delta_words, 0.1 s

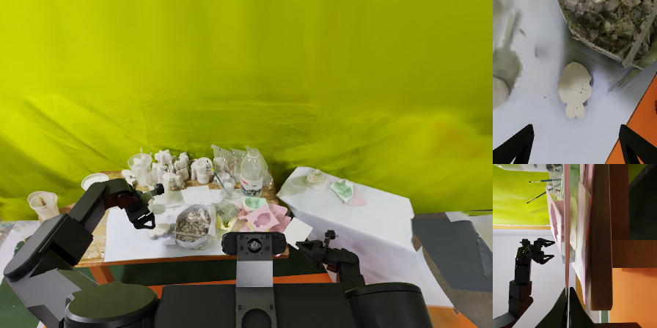R 216 938 634, -90 3 44, 3 100 -1, 1. L -300 858 673, 28 94 17, 52 0 -85, 73. Camera 961, 2 67 75, 100 -3 0

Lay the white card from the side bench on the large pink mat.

R left 3 down 2 away 2 ccw 1 close 1 L right 0 open 1
